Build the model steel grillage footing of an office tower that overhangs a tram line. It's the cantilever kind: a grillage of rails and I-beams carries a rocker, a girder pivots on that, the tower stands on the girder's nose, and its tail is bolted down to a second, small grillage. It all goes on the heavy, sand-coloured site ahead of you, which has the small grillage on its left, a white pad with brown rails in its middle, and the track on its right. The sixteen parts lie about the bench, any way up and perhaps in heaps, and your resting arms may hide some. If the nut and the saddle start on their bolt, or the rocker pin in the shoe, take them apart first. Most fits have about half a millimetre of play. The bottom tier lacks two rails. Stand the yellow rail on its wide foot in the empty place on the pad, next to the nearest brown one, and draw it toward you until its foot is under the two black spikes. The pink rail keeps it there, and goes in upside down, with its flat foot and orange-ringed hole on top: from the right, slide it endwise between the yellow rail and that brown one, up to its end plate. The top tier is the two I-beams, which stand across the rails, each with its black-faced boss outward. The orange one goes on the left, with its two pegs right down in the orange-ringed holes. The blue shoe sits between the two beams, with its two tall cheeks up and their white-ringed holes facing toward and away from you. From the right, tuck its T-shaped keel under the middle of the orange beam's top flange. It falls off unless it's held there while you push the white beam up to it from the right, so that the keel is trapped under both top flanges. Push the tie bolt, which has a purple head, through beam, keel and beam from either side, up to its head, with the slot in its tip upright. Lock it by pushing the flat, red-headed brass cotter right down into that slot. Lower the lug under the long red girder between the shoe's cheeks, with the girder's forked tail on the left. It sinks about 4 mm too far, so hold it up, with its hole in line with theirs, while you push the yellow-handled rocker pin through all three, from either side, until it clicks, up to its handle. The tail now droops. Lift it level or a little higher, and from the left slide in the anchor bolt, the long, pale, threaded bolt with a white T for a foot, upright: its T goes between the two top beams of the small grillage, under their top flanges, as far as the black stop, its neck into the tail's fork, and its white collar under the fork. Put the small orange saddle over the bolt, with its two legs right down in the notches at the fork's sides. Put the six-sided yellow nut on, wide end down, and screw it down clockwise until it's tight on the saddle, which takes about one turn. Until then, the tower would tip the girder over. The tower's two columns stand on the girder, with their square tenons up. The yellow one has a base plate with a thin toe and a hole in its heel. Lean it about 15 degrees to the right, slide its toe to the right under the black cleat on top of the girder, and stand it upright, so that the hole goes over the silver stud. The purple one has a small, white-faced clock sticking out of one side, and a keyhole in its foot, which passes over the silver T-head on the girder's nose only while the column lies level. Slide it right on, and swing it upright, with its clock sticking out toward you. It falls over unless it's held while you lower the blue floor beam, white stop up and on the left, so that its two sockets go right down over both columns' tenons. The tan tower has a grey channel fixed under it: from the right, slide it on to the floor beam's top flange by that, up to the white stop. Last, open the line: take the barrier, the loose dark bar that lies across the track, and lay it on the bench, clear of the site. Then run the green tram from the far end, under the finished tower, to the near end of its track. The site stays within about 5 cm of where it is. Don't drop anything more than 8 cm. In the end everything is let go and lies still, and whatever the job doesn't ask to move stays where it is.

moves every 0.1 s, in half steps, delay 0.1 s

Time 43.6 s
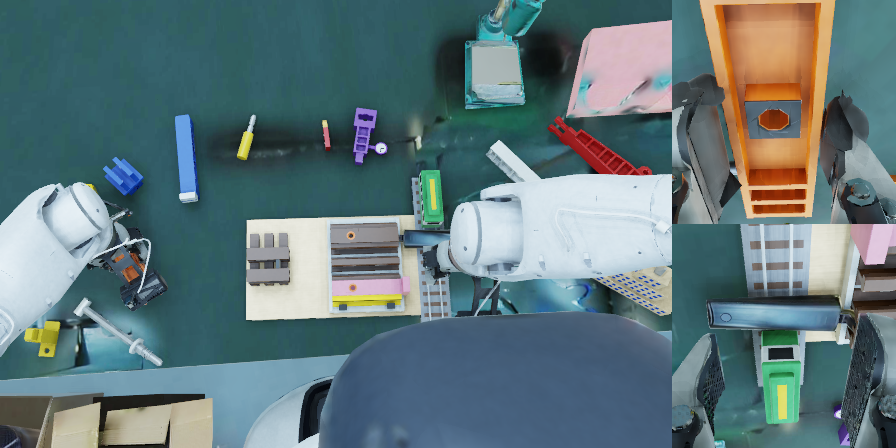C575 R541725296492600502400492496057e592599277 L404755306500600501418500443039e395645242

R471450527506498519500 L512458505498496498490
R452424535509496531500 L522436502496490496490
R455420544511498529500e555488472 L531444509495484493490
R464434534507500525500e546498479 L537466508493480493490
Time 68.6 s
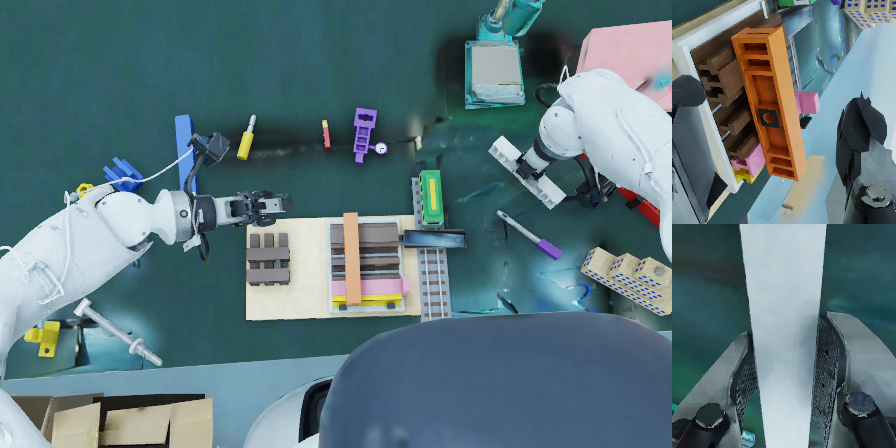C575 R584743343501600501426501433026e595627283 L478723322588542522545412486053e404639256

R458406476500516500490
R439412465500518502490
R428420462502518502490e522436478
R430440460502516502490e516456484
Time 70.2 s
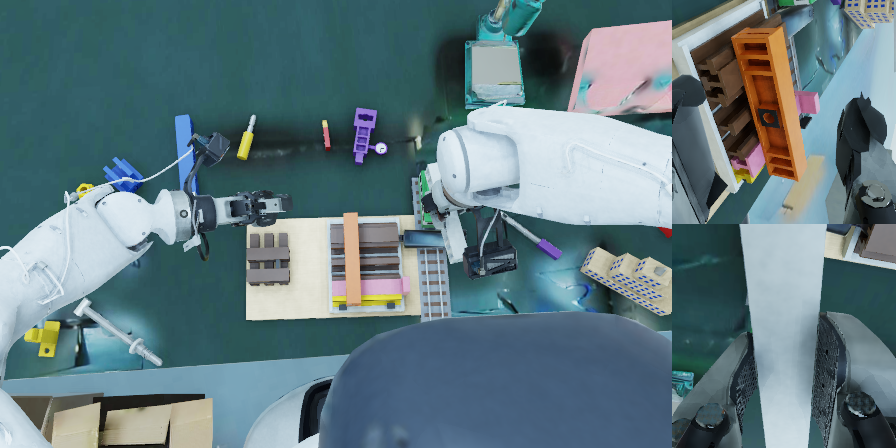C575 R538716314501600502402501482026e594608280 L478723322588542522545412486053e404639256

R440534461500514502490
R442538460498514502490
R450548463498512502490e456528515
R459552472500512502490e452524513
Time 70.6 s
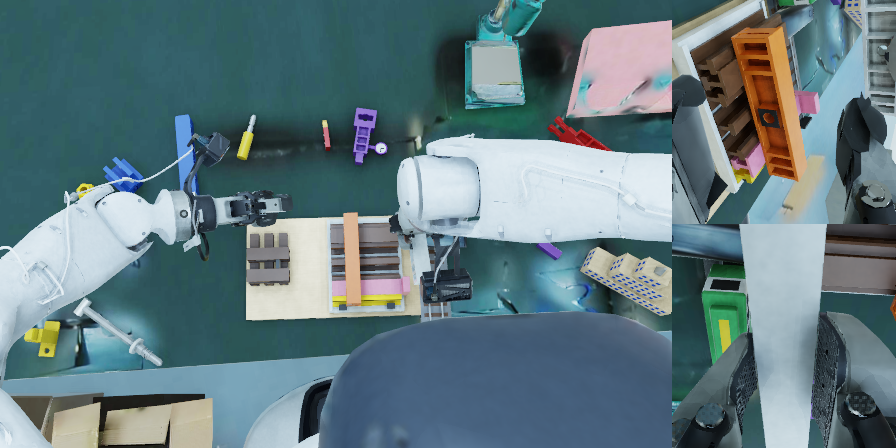C575 R528723307500600501400500491026e590615283 L478723322588542522545412486053e404639256

R474548481500510498490
R482538484498506498490
R485532490
R490528495e468496503
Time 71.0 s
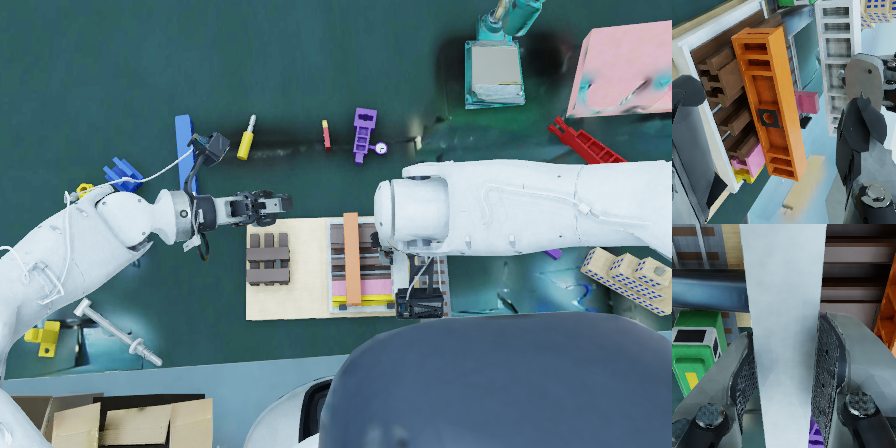C575 R524732304501600501400501497026e583619285 L478723322588542522545412486053e404639256

R494526497e464486502
R502520504
R500516504
R496516498e476492499
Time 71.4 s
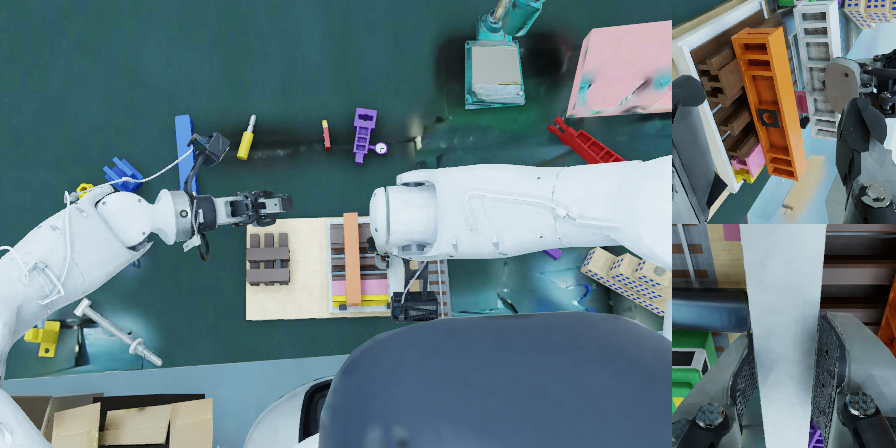C575 R523736303501600501400501497026e578619285 L478723322588542522545412486053e404639256

R498516498e470488499
R502514504
R500514504
R498508500
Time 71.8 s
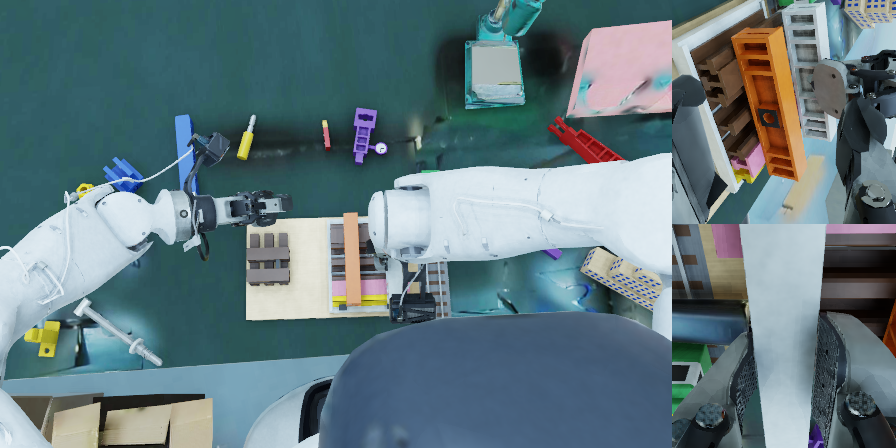C575 R522739303501600501400501497026e574618286 L478723322588542522545412486053e404639256

Re488494499
Re490492499
hold
hold
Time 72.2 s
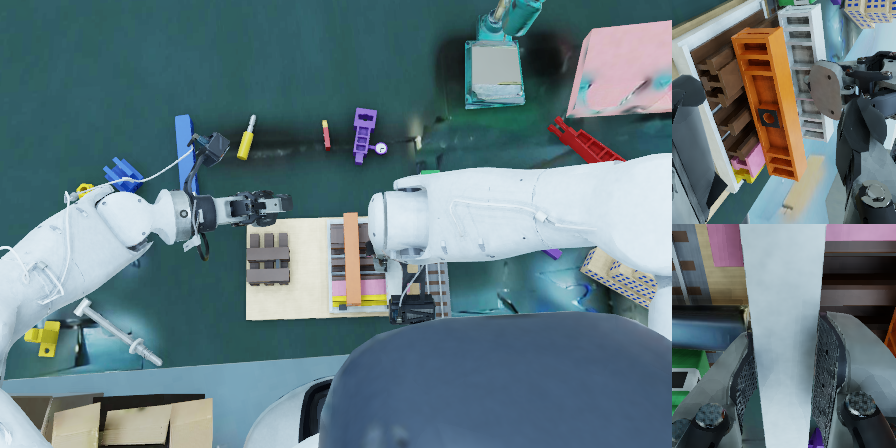C575 R522740302501600501400501497026e573618285 L478723322588542522545412486053e404639256

hold
R498504502500502502505
R500506502
R502508498
R502508498e484492498
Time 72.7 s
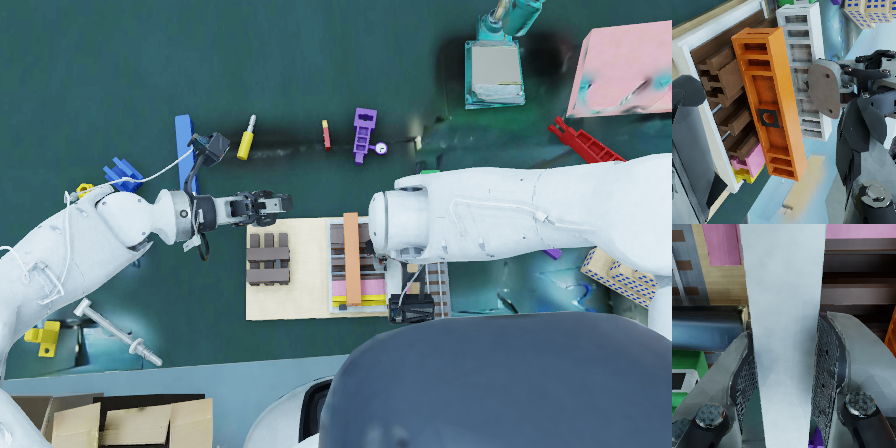C575 R522741303500600501400500498026e573618285 L478723322588542522545412486053e404639256

R502506500e482490498
R506502505
R504502502
R502502500
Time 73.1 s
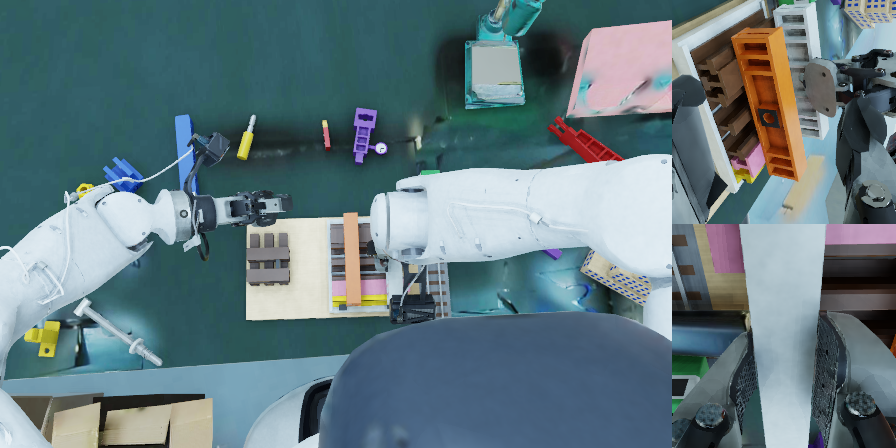C575 R523742303500600501400500498026e571617285 L478723322588542522545412486053e404639256

R502504500
R502504500e488494499
R502504498e488494499
hold
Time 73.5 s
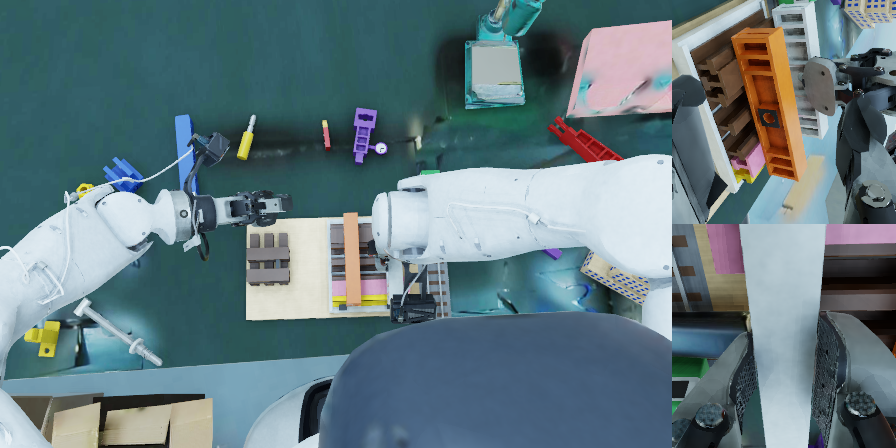C575 R523742303500600501400500498026e570617285 L478723322588542522545412486053e404639256

hold
hold
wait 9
R502502498500498498515
R502502498500498498515
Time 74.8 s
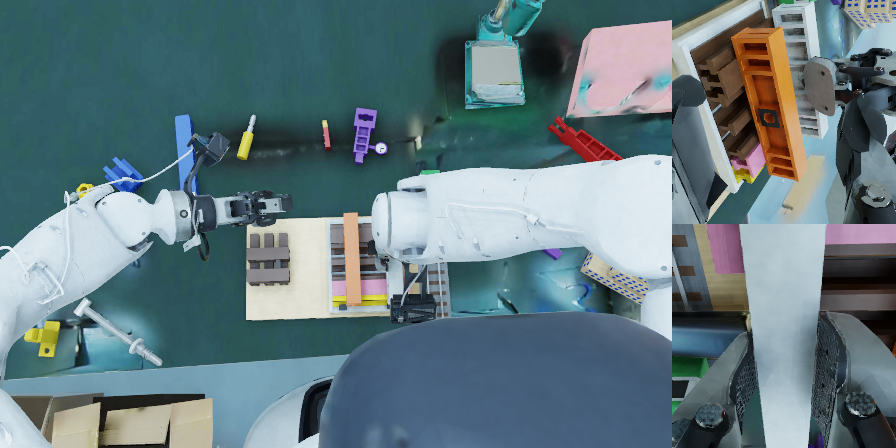C575 R523742303500600501400500498030e570616285 L478723322588542522545412486053e404639256

R500502498500500500511
hold
hold
hold
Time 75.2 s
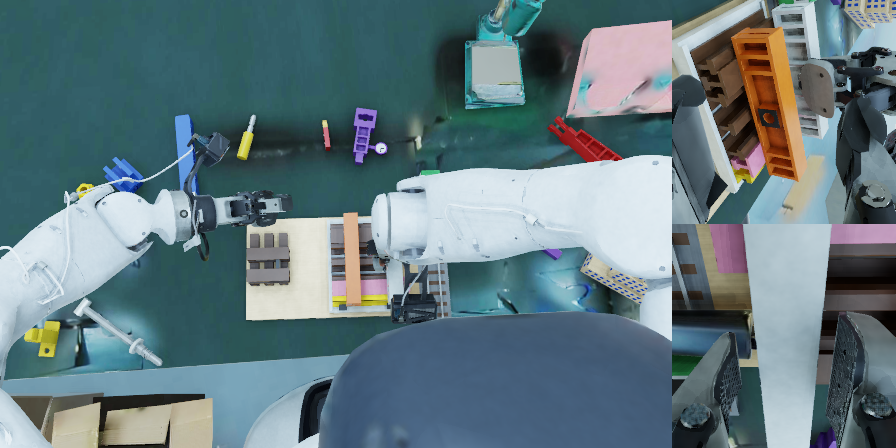C575 R523742303500600501400500498040e570616285 L478723322588542522545412486053e403638256

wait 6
R500482500 L475504509499488512513
R500464500 L448510517495478524513
R512444503 L436506515493476525508
R526434505 L440504516494478523500
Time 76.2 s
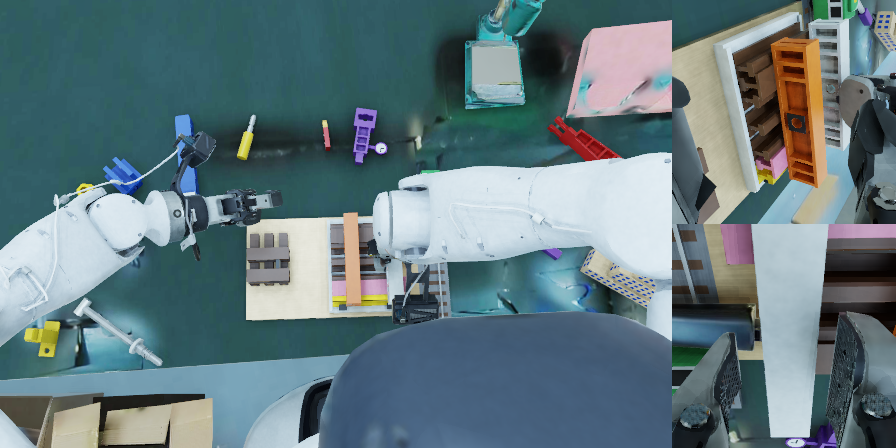C575 R524736302500600501400500497040e572612284 L469726325578554531558419496065e400634254

R521454506 L465500510497486514500
R537476508 L471500509499488512500
R560486504 L463506508496486518500
R570486507 L459504510496484518500e484490480
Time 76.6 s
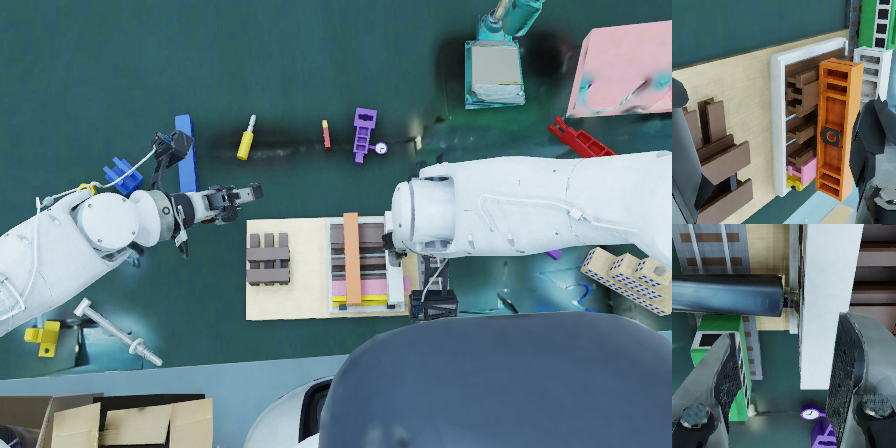C575 R530730303500600501400500497040e577606282 L461727327568563537567426504065e397630251

R570488507 L461502512496484516500e486494480
R574490506 L461502512496482516500
R572492506 L461502512496484516500
R570490505 L461502512496484516500
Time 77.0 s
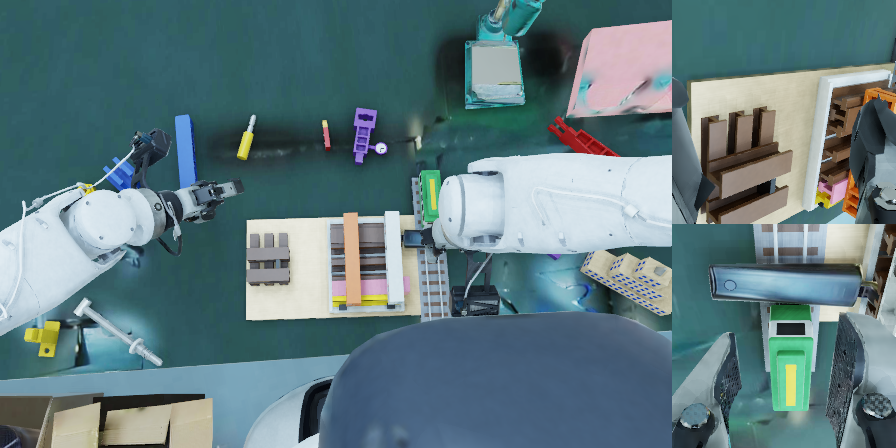C575 R544728304500600501400500497040e586601280 L452728329554573543575435515065e395628248

R572490508 L456506514496484518500
R570490507 L461504512496486518500
R540494504e531498489 L452504513496480522500
R512498501e517504496 L444506516495476524500
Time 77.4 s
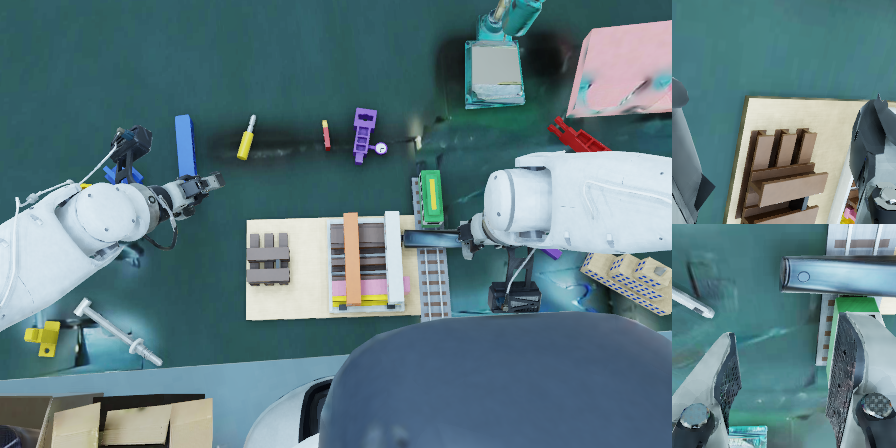C575 R557727305500600501400500497040e594598277 L442730332538581546580447527065e394626248

L440508516493476525500
L440508518493476525500e505506507
L440506520495478526500e507510509
L440508518495476526500
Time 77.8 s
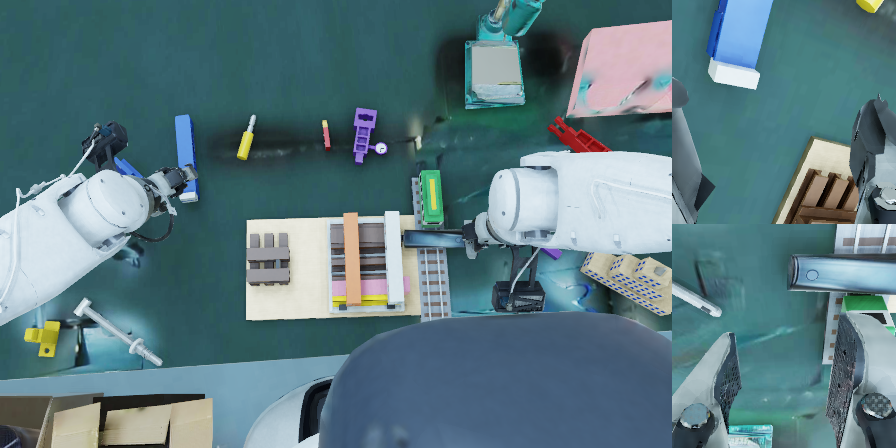C575 R558726305500600501400500498040e595599276 L427732335510588546582467546065e396626250

L440510518493476525500
L440508520493476525500
L442508518495478524500
L454508515496482520500
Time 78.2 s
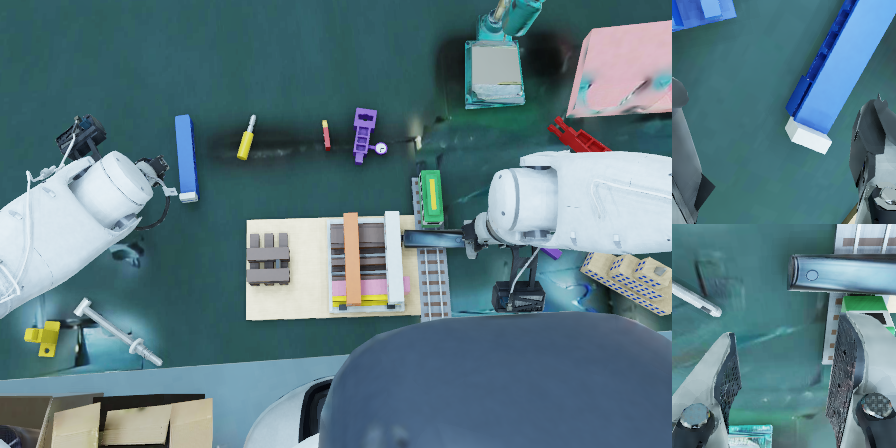C575 R558726305500600501400500498040e595599276 L415733338487590542578483560065e399627253

L463508510496484516500
L481504508497492510500
L483504506497494508500
L479502506497492508500
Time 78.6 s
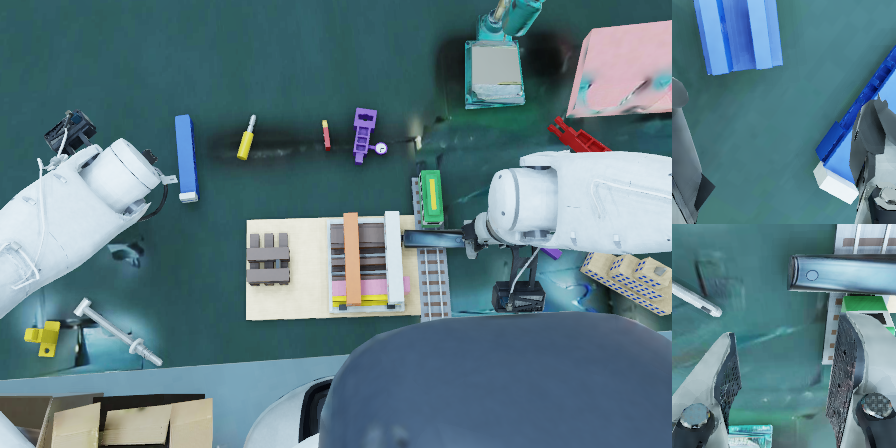C575 R558726305500600501400500498040e595599276 L409734340475589538573492568065e402629257

L479504504499492508500
L485502505499494506500
L488504503497494506500
L487502505499494506500
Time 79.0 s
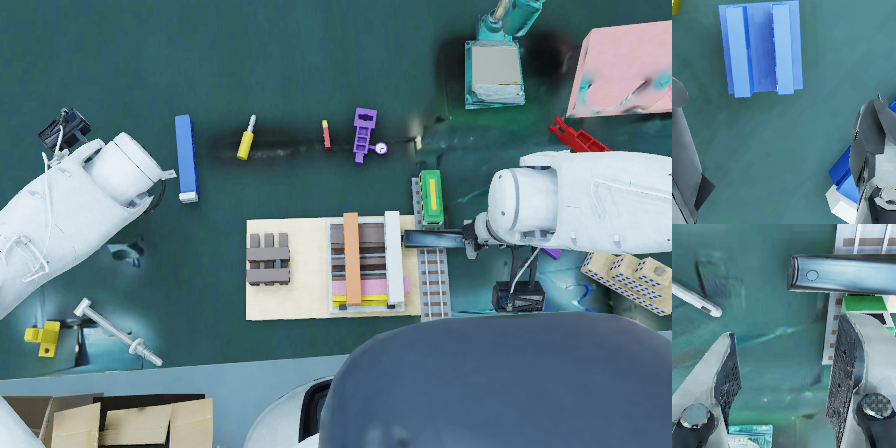C575 R558726305500600501400500498040e595599276 L404735341468588535569497572065e405630259

L489502505499496506500e516492516
L488504503497496506500e518490518
L487498507
L494498503
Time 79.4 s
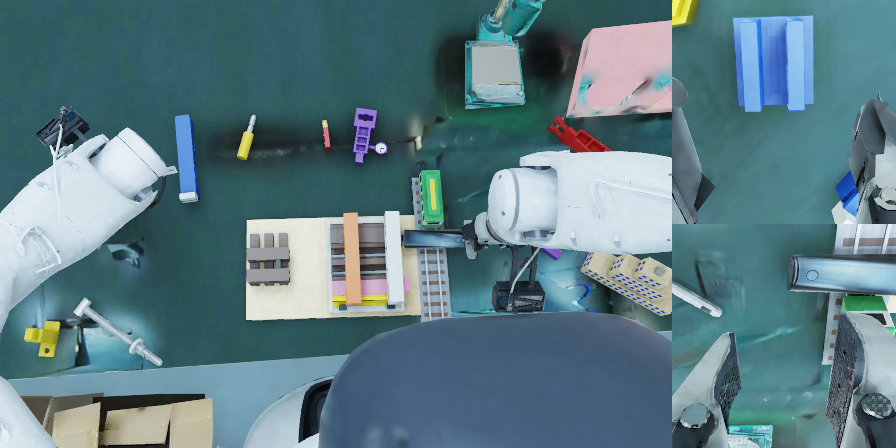C575 R558726305500600501400500498040e595599276 L402736342464587533568500574065e408630261

hold
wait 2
L491516509
L484534516
L485530506
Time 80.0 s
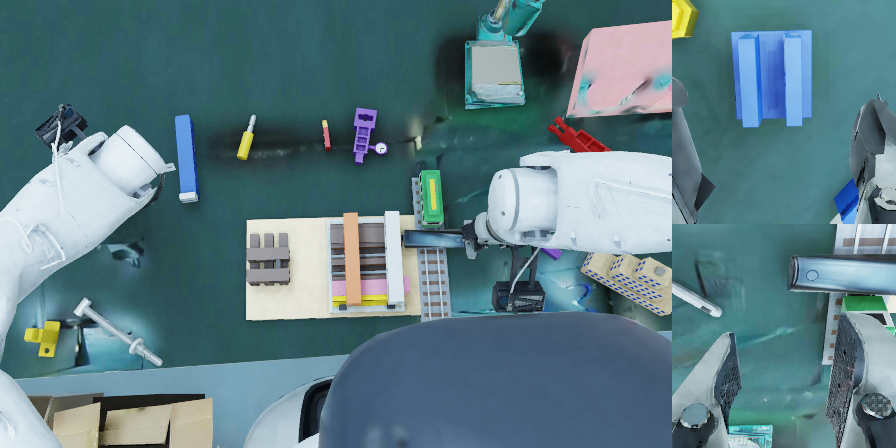C575 R558726305500600501400500498040e595599276 L401738344464587534568500574065e409631263

L488526503
L489526509
L489528507
L489522505
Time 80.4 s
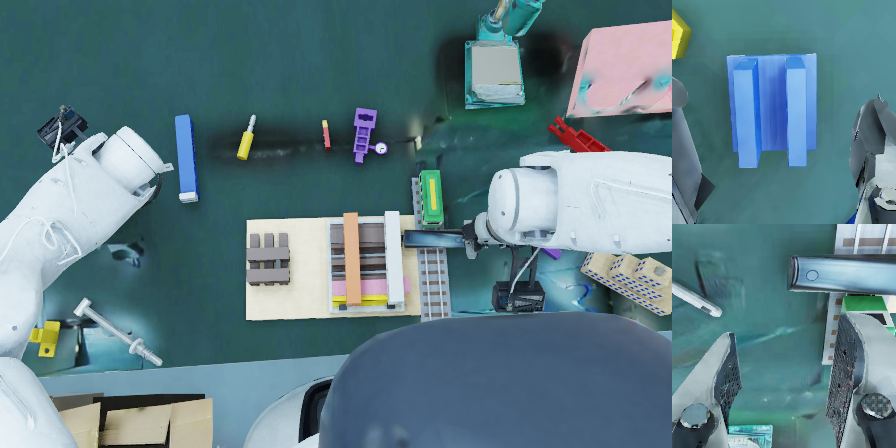C575 R558726305500600501400500498040e595599276 L399743346464587533568500574065e412635264

L494514501
L496512502
L496512502
L494514501
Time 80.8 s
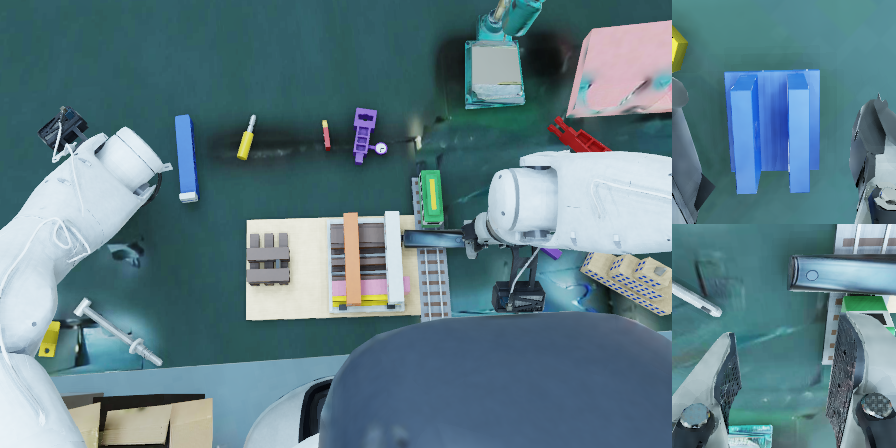C575 R558726305500600501400500498040e595599276 L398745346463587533567500574065e414638265

L494514501
L496512502
L496512502
L498508500
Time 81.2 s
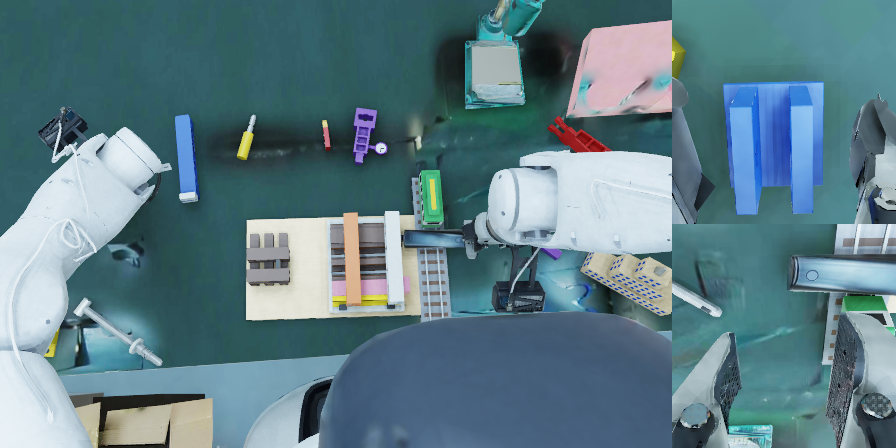C575 R558726305500600501400500498040e595599276 L397747347463587533567500574065e416640265

L498504498
L500502498500500500460
L500502498500500500460
L500502498500500500460
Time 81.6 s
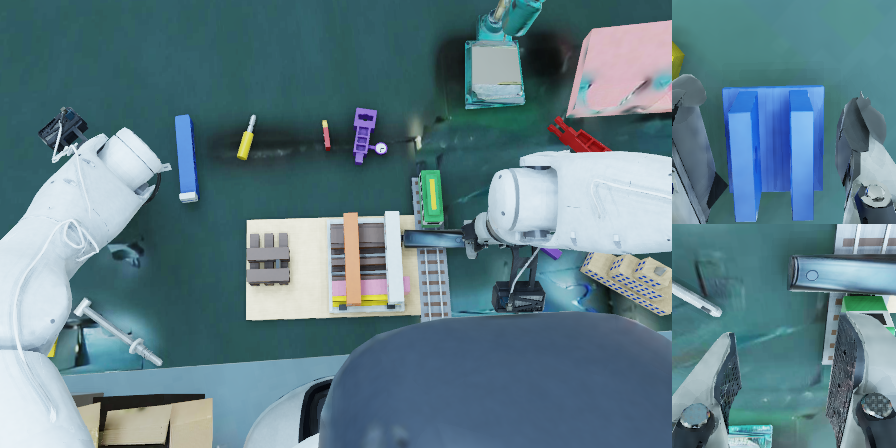C575 R558726305500600501400500498040e595599276 L397748347463587533567500574044e416640265

L500502498500500500466
L500502498500500500466
L500502496500498500466
L500502496
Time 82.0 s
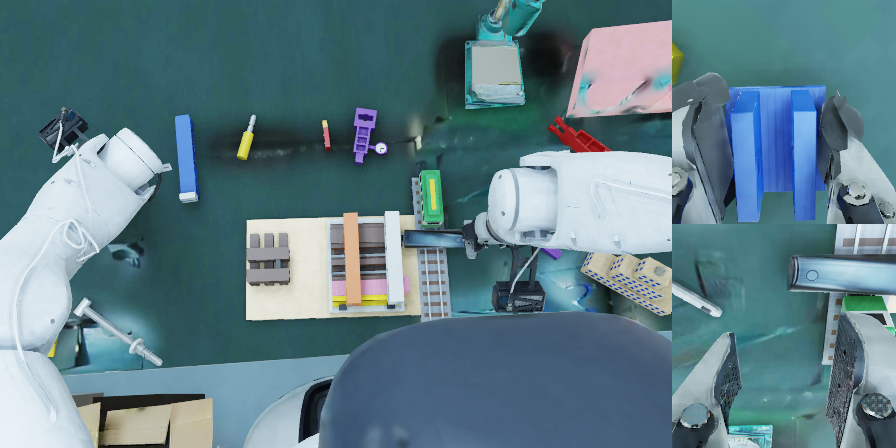C575 R558726305500600501400500498040e595599276 L397748347463587533567500574035e416640265

hold
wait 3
L500482498
L502462496
L514438499502506498490
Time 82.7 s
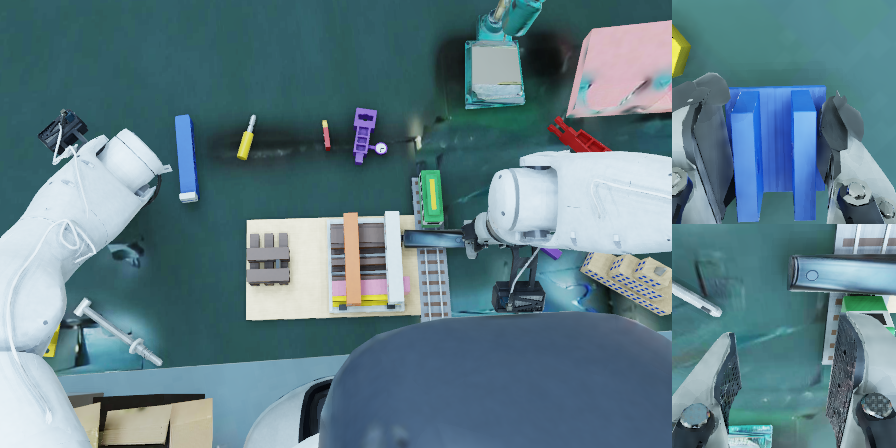C575 R558726305500600501400500498040e595599276 L397745346463587532567501574035e413637264

L529430495502512498490
L547446489502526500490
L562468484500536500490
L569484477498538500490
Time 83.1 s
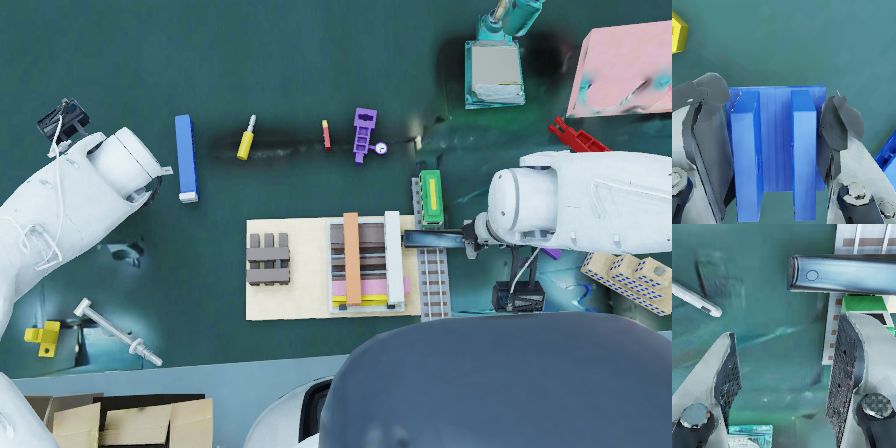C575 R558726305500600501400500498040e595599276 L406735343469587539578500562035e407628262

L569486479500538500490
L541490488500522498490
L540490486500522498490
L554488484502534500490
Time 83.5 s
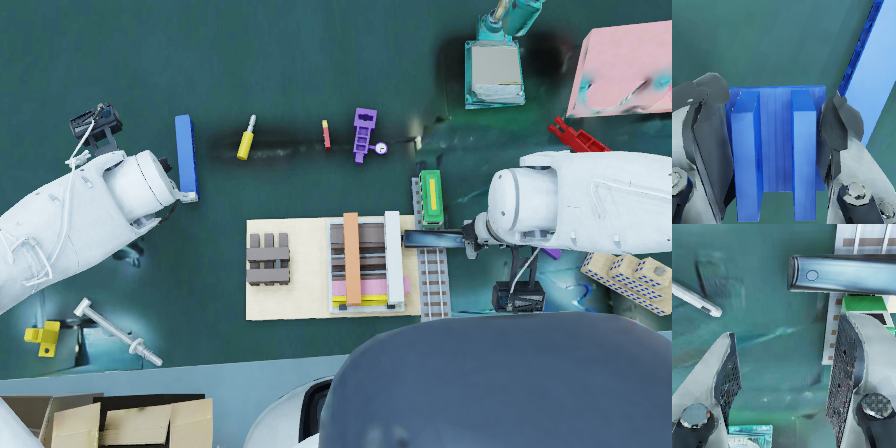C575 R558726305500600501400500498040e595599276 L416733340477587544589500546035e405623260

L542494486500522500490
L540492486500522500490
L556488482500532500490
L542492486498522500490
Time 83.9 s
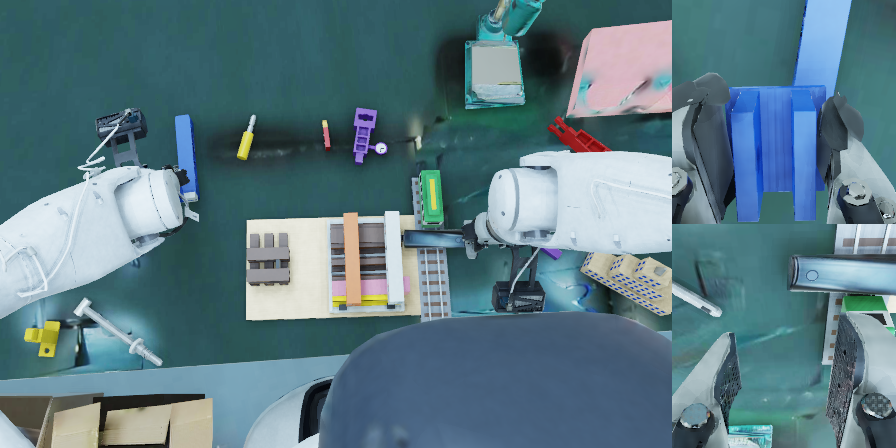C575 R558726305500600501400500498040e595599276 L426732337486587548596500527035e404620259

L540492486500522500490
L558488482502532500490e495490493
L542492486500522500490e494496495
L541492488500522498490
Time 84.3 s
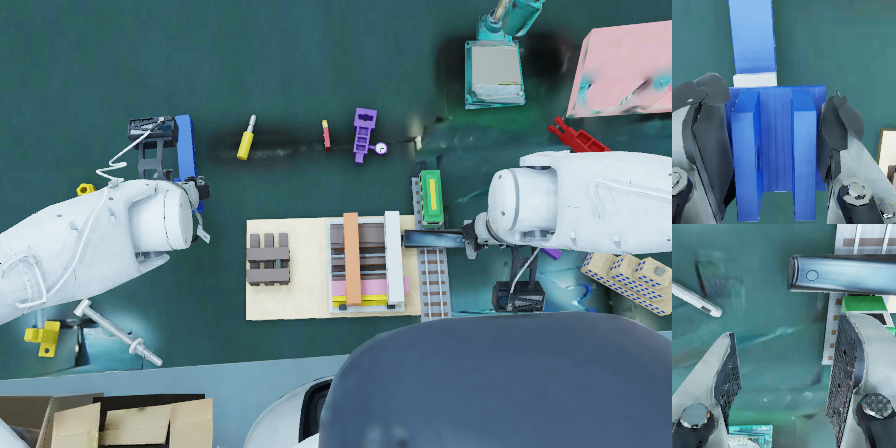C575 R558726305500600501400500498040e595599276 L436730333495587550600501509035e404617259

L558488484500532500490
L542492484498522500490
L542490486500524500490
L556490482500532500490
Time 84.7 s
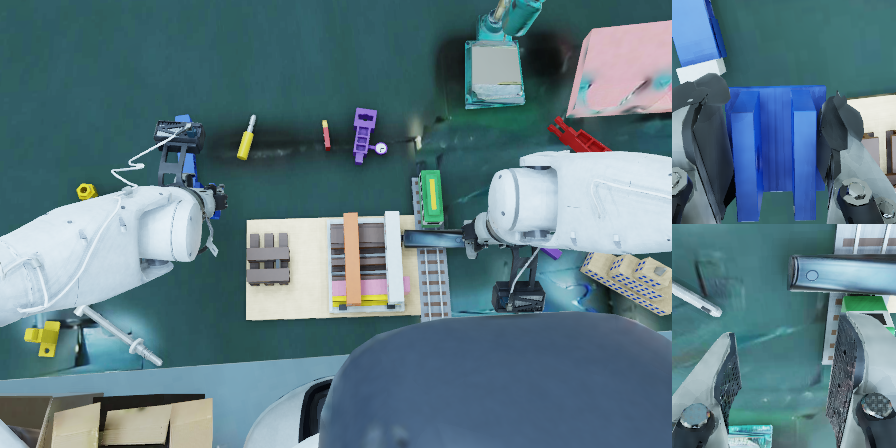C575 R558726305500600501400500498040e595599276 L446729330505587549599500489035e405615259

L542492486500522500490
L540492486500522500490e502496500
L556490482500532500490e504496502
L544492486500522498490
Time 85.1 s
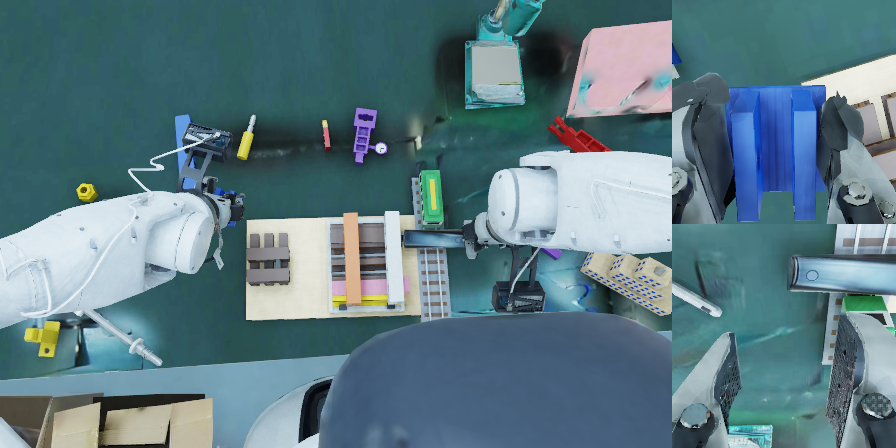C575 R558726305500600501400500498040e595599276 L457727326516587547595500469035e406613260

L541490488500522500490
L558488482502534500490
L542492486502524500490
L538494486500522502490
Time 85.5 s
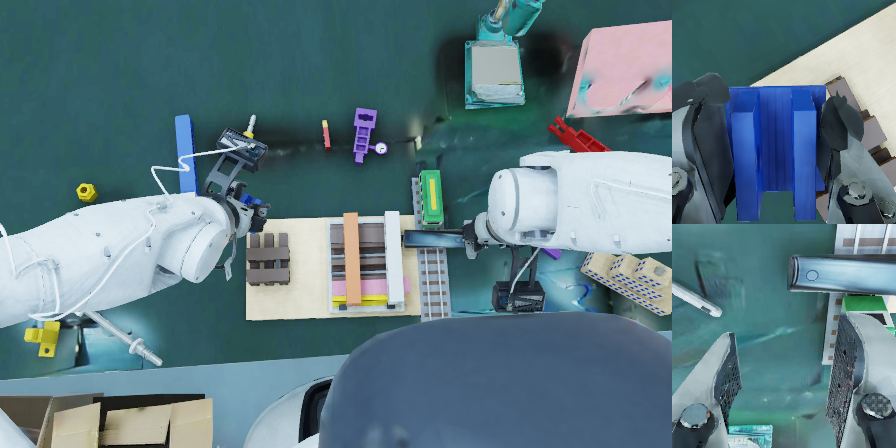C575 R558726305500600501400500498040e595599276 L465726323523587544589500454035e408612261

L556490482500532502490
L541492488500522500490
L539492488500522500490e508500505
L556490482500534500490e513500509
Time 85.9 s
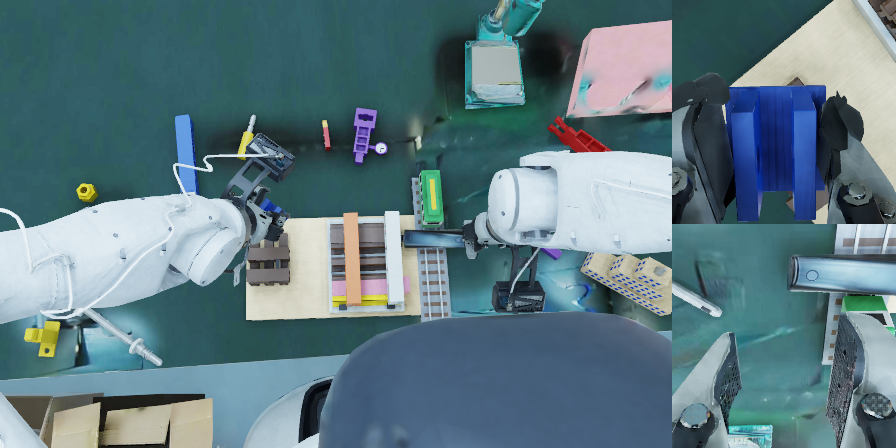C575 R558726305500600501400500498040e595599276 L475725319531587539578500437035e412610264

L542492486500522500490
L539494488500520500490
L558490482502532500490
L541490490502522500490
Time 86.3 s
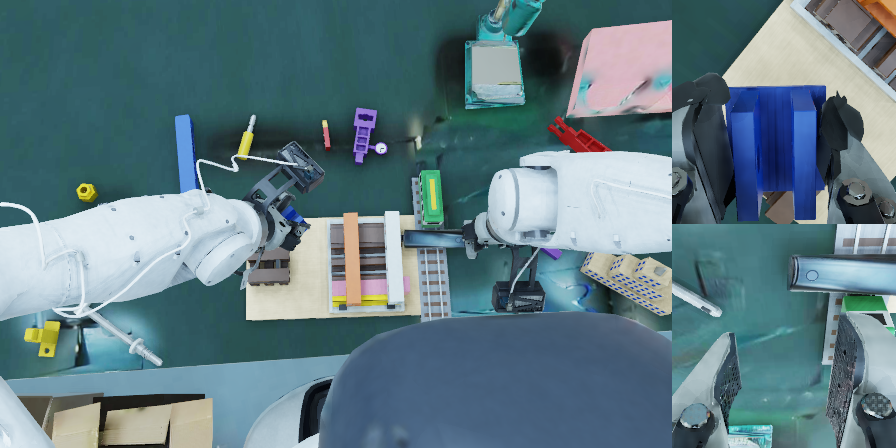C575 R558726305500600501400500498040e595599276 L484724315538587532566499425035e414610265

L539490492502522500490
L554490484500534502490
L539490490500522500490
L539490494502522500490e513504507
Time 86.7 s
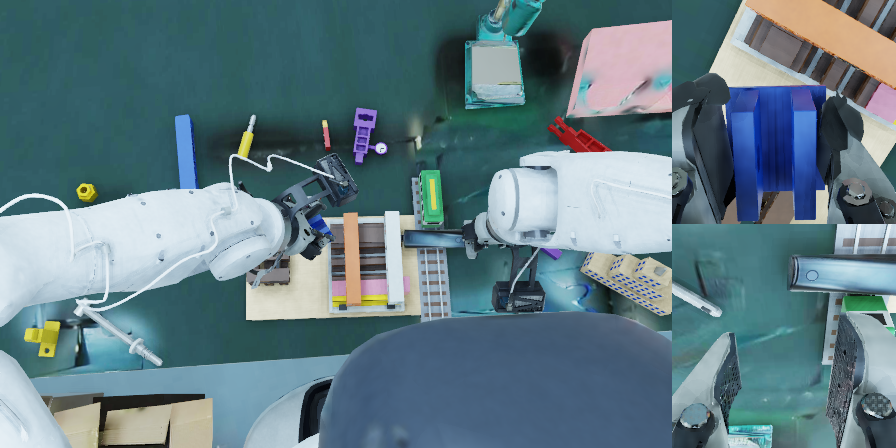C575 R558726305500600501400500498040e595599276 L494722311543587524550499414035e419609268

L556490486502532500490e523506512
L543492488500522500490
L541492488502522500490
L554492484502532500490
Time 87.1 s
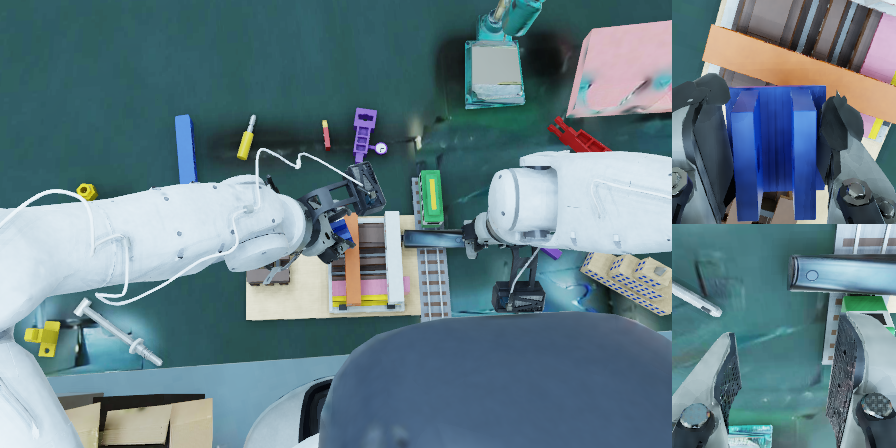C575 R558726305500600501400500498040e595599276 L503721308547587517534500406035e423609270

L541492488500522500490
L533494493502518500490
L537496490502524500490
L541496488500524500490
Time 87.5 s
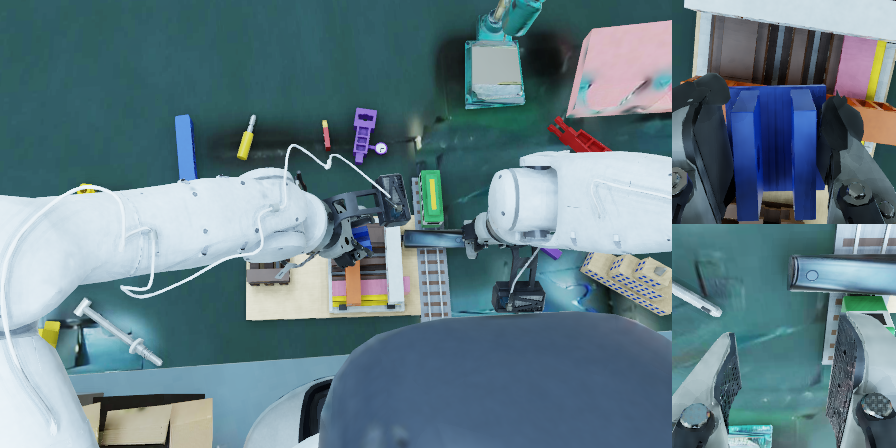C575 R558726305500600501400500498040e595599276 L511720305549587508517500401035e429609272

L523498496500512500490e510512505
L514508501502506500490e504518504
L510516499500504500490
L510518497500506500490
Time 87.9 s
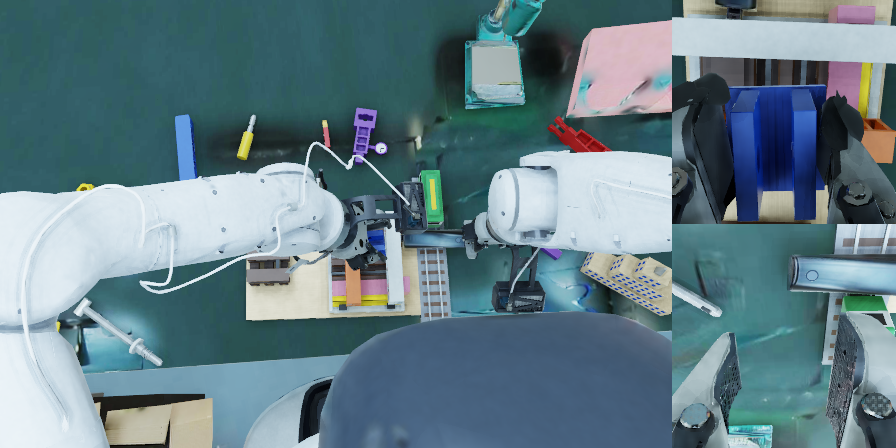C575 R558726305500600501400500498040e595599276 L516720304550587504508500400035e432611274

L510514499
L508512499500504500490
L506512499
L506512501
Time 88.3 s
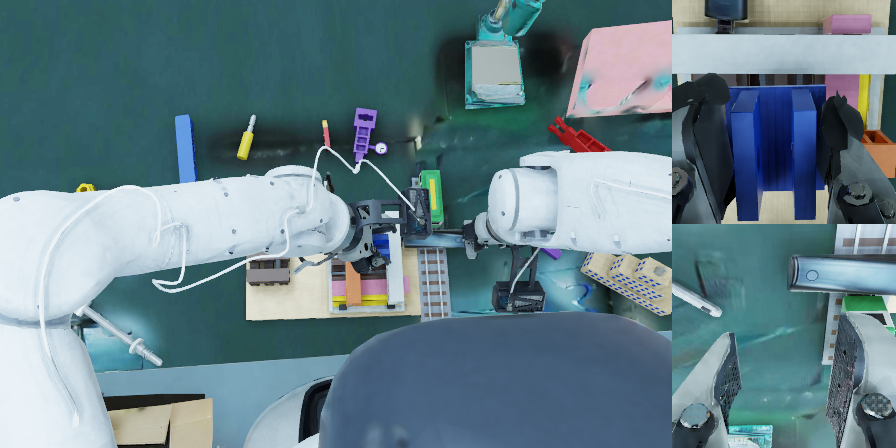C575 R558726305500600501400500498040e595599276 L518723303550586503505500400035e434614275

L506512501500504502490
L504508500
L500504502
hold
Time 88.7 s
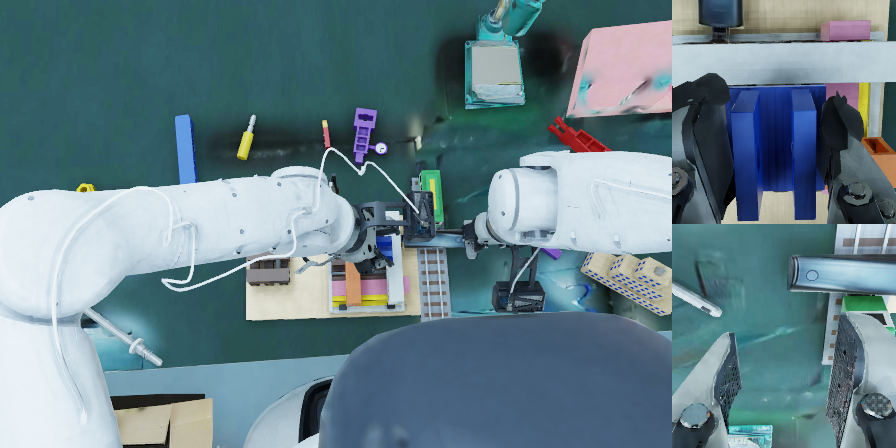C575 R558726305500600501400500498040e595599276 L519725302550587501503500400035e436615275

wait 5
L500502500500500500505
L502504498
L502504498
hold
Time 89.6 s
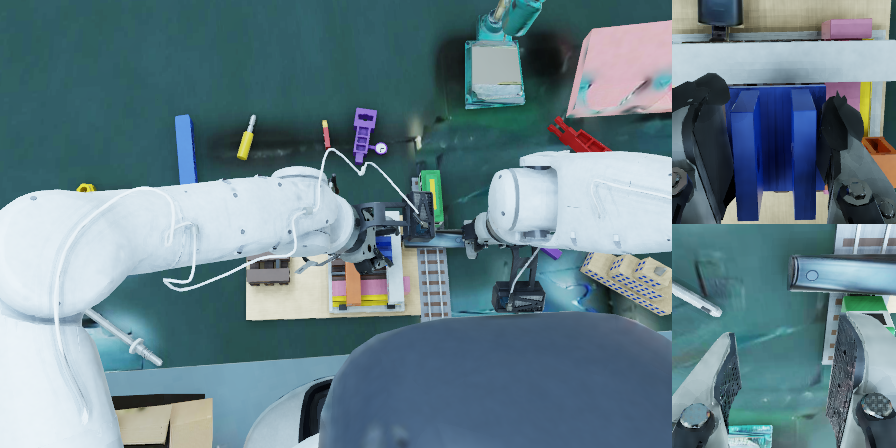C575 R558726305500600501400500498040e595599276 L519726302550587501503500400035e436616275

L500506502
L500510502
L498512500
L500512500
